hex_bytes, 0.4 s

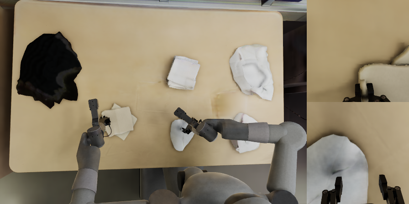R 338 1357 -84, -11 99 7, 60 1 80, 55. L -121 1379 -48, 3 95 30, 97 -10 23, 10. Camera 1403, 11 99 3, 99 -11 0

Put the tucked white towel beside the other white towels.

7E27F589A80C800806381800800800800800800FFF
